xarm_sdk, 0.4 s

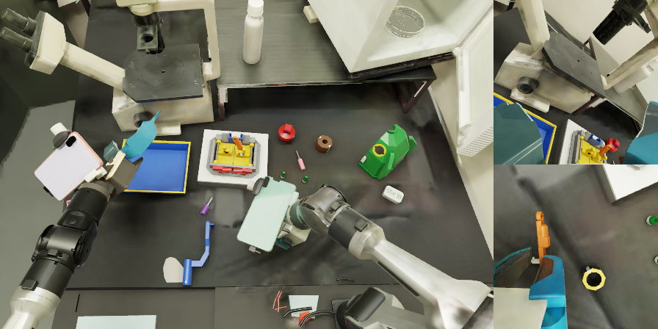R 210 -135 43, 22 11 -97, 82 -57 12, 15. L 419 169 231, 93 -25 -27, -1 -75 67, 33. Camera -2 10 846, 45 -10 -89, -12 -99 5
right.set_servo_cartesian([210.4, -134.9, 42.7, 173.2, -12.5, 56.6])
right.set_gripper_position(97)
left.set_servo_cartesian([418.6, 168.9, 231.0, 112.1, -44.1, 59.0])
left.set_gripper_position(211)

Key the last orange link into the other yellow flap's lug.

right.set_servo_cartesian([236.3, -135.6, 72.6, 165.7, -17.4, 62.2])
right.set_gripper_position(57)
left.set_servo_cartesian([407.0, 152.4, 243.3, 108.9, -49.3, 56.1])
left.set_gripper_position(215)
